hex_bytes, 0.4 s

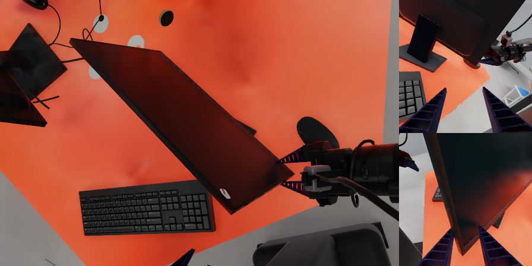R -160 749 -26, -96 26 -7, -9 -6 99, 41. L -331 706 -216, 46 17 87, 82 -47 -34, 62. Camera 862, -42 90 8, 91 42 0

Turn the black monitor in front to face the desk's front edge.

8618077E77C97DA892F0E80080080080080080066E
